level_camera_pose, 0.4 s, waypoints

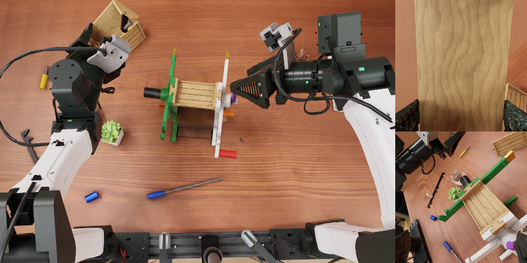R 87 592 289, -85 49 18, 47 57 67, 83. L -222 646 425, 11 15 98, 68 70 -19, 62. Camera 880, -1 95 30, 100 1 0
R522648322415549518547557567083 L445662356511515598568570481062

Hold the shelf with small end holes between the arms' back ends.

R508642334410543503540581543083 L454659352531500595552584483021
